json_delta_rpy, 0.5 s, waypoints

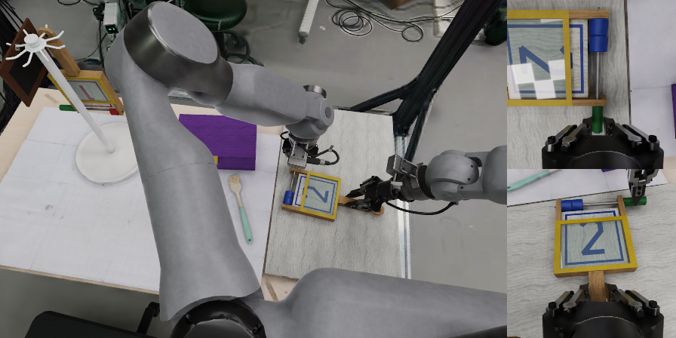R 390 -29 16, 7 52 -85, 99 -16 -1, 23. L 490 118 25, 18 -1 -98, 9 100 0, 15. Camera 6 173 872, 46 7 -88, 15 -99 0

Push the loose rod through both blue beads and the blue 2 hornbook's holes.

{"right": {"position": {"x": 4.1, "y": -1.9, "z": -0.2}, "rotation": {"roll": -0.2, "pitch": -0.4, "yaw": -0.5}, "grip": 0.00}, "left": {"position": {"x": 5.5, "y": -2.2, "z": -2.5}, "rotation": {"roll": 0.1, "pitch": 1.2, "yaw": -1.0}, "grip": 0.00}}
